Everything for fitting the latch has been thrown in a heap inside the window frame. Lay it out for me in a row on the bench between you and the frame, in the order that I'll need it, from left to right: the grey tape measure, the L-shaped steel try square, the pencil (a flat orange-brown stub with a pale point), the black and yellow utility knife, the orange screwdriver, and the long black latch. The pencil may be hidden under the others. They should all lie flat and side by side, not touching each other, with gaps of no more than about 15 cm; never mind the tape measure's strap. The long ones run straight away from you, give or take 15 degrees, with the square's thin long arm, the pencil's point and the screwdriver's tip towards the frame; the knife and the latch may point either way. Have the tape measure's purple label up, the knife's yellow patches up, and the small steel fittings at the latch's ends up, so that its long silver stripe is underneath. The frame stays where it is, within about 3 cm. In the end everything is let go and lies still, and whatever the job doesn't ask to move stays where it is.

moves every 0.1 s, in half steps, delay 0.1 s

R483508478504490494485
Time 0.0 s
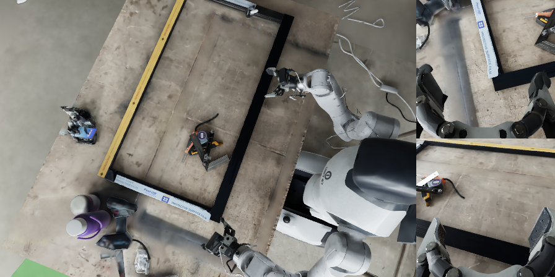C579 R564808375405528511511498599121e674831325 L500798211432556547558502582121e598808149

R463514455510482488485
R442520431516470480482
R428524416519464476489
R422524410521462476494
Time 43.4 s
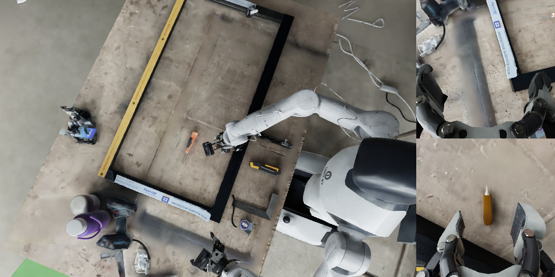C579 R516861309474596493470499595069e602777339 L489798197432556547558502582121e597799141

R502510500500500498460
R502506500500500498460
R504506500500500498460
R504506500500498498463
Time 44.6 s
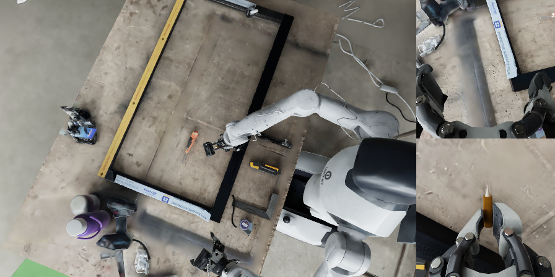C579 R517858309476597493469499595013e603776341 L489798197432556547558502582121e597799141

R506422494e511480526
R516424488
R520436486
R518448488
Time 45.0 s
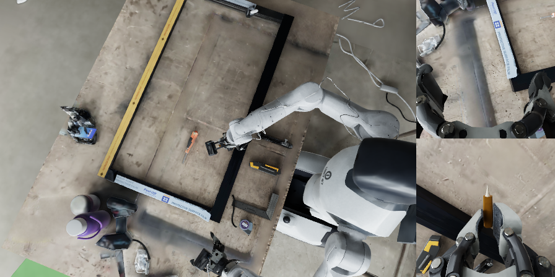C579 R521845308475597493470499595013e605772346 L489798197432556547558502582121e597799141

R510470492
R500484498
R498492500
R498492500
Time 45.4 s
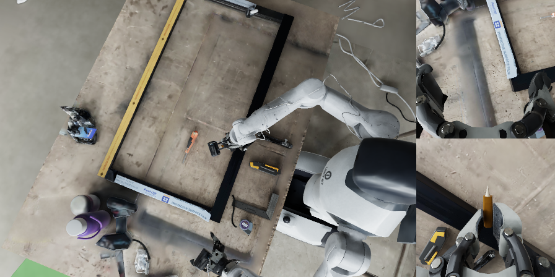C579 R523842307475597493469499595013e606770348 L489798197432556547558502582121e597799141

R496492500
R496494500
hold
hold
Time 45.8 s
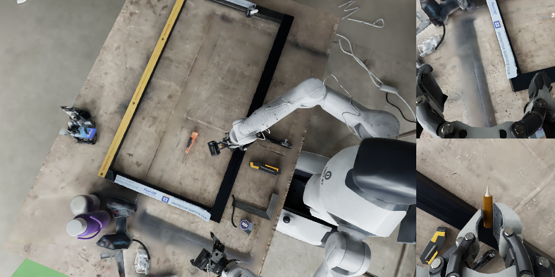C579 R522841307474596493469499595013e606770349 L489798197432556547558502582121e597799141

hold
R521502478494508498490
R541506457486518498490
R566516432478526497490
R580520422474532495490
R588520414476530495490
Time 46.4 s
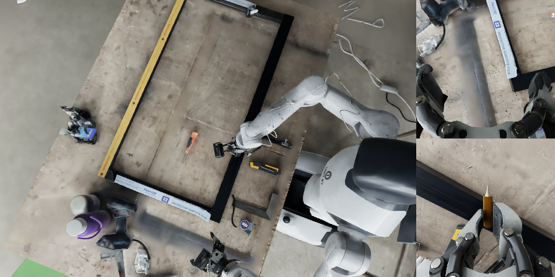C579 R533843296474595485490512599013e609774352 L489798197432556547558502582121e597799141

R584518416480530496490
R586520414496532496490
R586520422510534496490e439332453
R561514455518520498490
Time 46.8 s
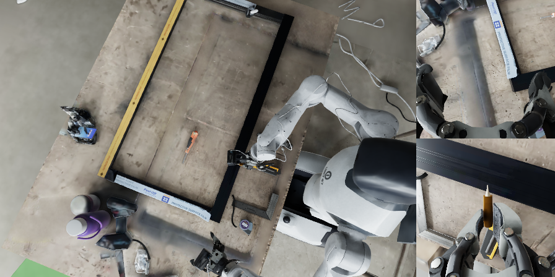C579 R547845278473594479509524597013e610774352 L489798197432556547558502582121e597799141

R575522462530532497490e432328400
R593528454542544493490e427346354
R599542454544544493490e432378334
R603556462548544493490e440410323
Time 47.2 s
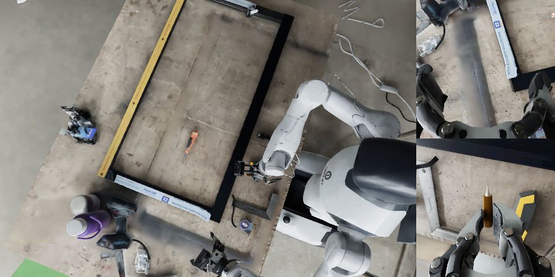C579 R556846266474596488522518596013e601757339 L489798197432556547558502582121e597799141

R590572484544536495490e454440341
R574582500538526497490e467466365
R546570511526514499490e480482402
R514542510512500500490
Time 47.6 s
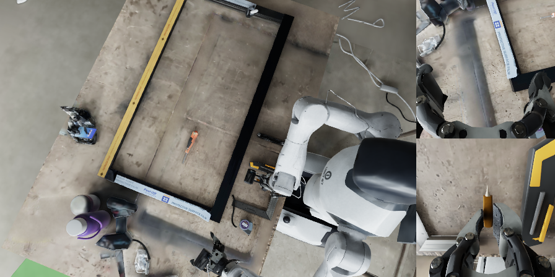C579 R570859262477597509537500593013e595750321 L489798197432556547558502582121e597799141

R494518510
R500514504
R500508502500500500517e500488484
R500504502500500502517e500486486
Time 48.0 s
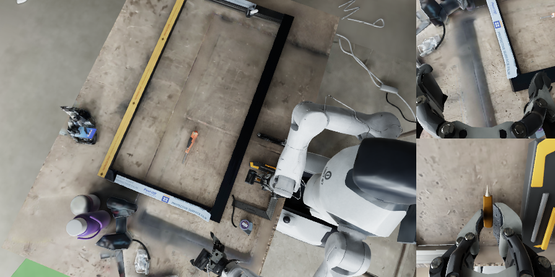C579 R569861262477597510537500593014e595749316 L489798197432556547558502582121e597799141

R498500506502500502514
R502502504
R502502504
hold
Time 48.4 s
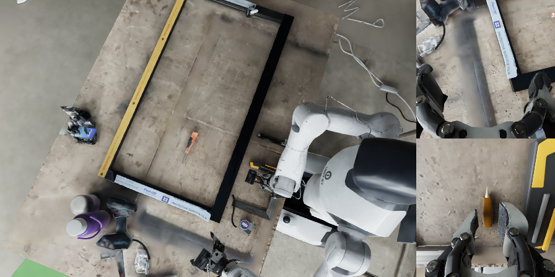C579 R568861263476596510537499593028e595748315 L489798197432556547558502582121e597799141

hold
hold
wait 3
R492478504
R482454506
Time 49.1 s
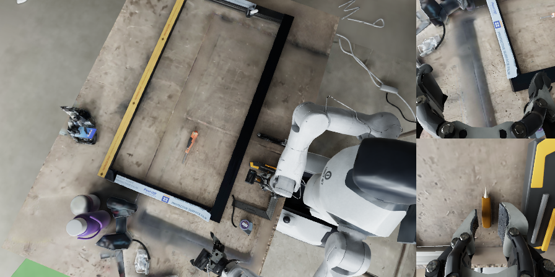C579 R569861263477597511537499593028e595746316 L489798197432556547558502582121e597799141

R458434515502496504500
R441428525502492508500e522432505
R415442546504484516500e522436505
R390456567509478524500
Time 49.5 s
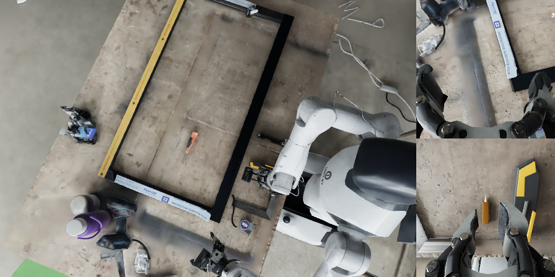C579 R558848268471595509529500596028e598738318 L489798197432556547558502582121e597799141

R390468575511478522500
R392472572509478522500
R392472572509476522500
R392474574509476522500
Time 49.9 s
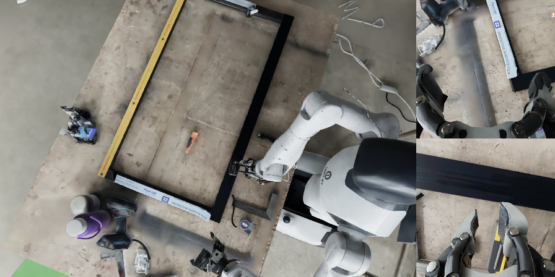C579 R539844280456590509514497599028e600733321 L489798197432556547558502582121e597799141

R392476575509478522509
R392478577511478522509
R392484575511476522532
R394492574509476522528e489542532
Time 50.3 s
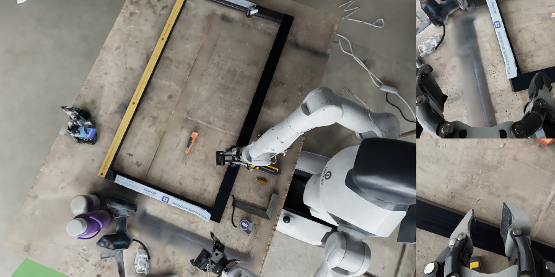C579 R517839294441581504495491600041e601733323 L489798197432556547558502582121e597799141

R394496576509476522528e487556538
R392498577507478522514
R392498575509478522508
R394498576509478522500
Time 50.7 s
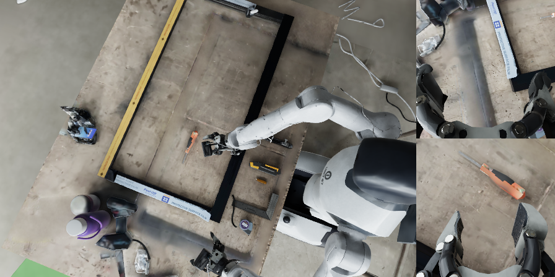C579 R492838310428569495476482595074e598745327 L489798197432556547558502582121e597799141

R413498560508482518500
R431500548508486514500e492580504
R463500523504492508500e496550504
R490502510
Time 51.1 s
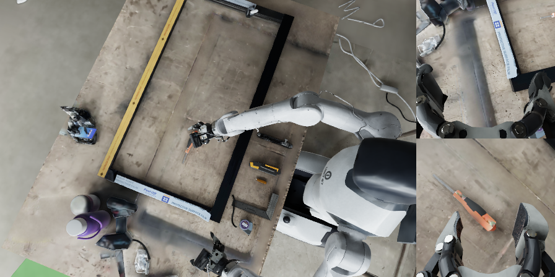C579 R479837319422562490468474591075e596757328 L489798197432556547558502582121e597799141

R498498498
R498498498
R498498498
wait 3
R498520498
R498540498
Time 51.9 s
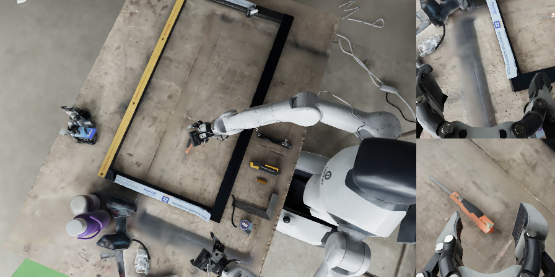C579 R477838319422561490469475592075e596761327 L489798197432556547558502582121e597799141

R502566498500498498500
R504576500
R504572502
R504564500
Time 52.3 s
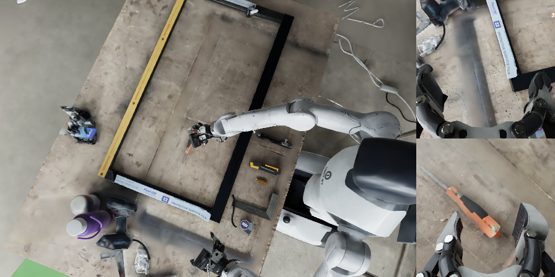C579 R477851319422562489468476591075e596772324 L489798197432556547558502582121e597799141

R502548502
R502538502
R500522502
R502514500
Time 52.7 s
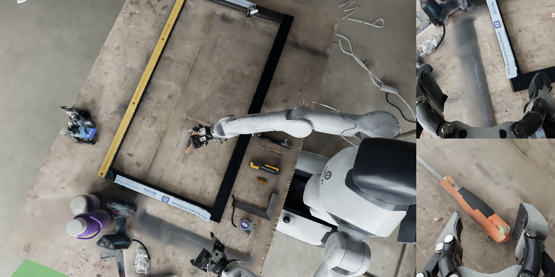C579 R477858319422562489468476591075e597781321 L489798197432556547558502582121e597799141

R504506494502498500488
R506502488502498500488
R504502492502498500473
R502502498502500500479
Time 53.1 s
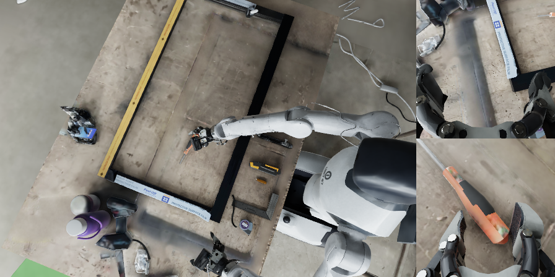C579 R478859317422562489467475591056e597781320 L489798197432556547558502582121e597799141

R502502500500500500460
R502504498500500498460
R500500502500500500466
R500500502500500500469
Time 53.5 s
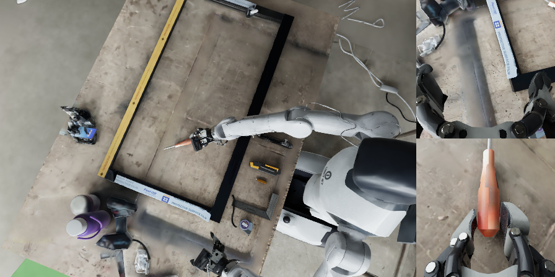C579 R478859317422562489467475591032e597781321 L489798197432556547558502582121e597799141

R500500502500500500469
R500500502500500500469
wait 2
R504482502
R508462500
R512434498
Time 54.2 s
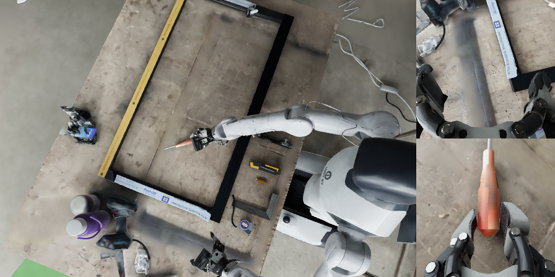C579 R480857317423562489467475591032e596774323 L489798197432556547558502582121e597799141

R516418494
R532416491
R542418489
R544432489e525420545
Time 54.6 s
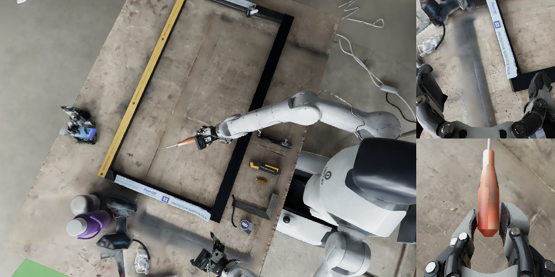C579 R486843316422562489467475591032e597756331 L489798197432556547558502582121e597799141

R538442489e525440539
R522468491
R504486492
R498496498
